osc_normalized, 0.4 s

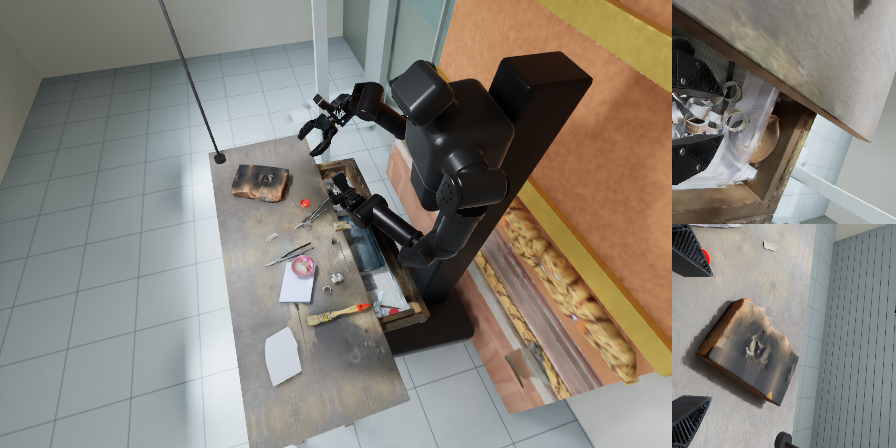R 378 -325 161, 78 25 -57, 30 -95 0, 103. L 251 -280 -64, 20 -80 -56, -89 -38 24, 37. Camera 433 690 1074, -11 -57 -82, -98 19 0

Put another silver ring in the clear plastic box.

[0.000, 0.000, 0.000, 0.000, 0.000, 0.000, -1.00, -0.014, 0.057, 0.097, 0.000, 0.000, 0.000, 0.27]
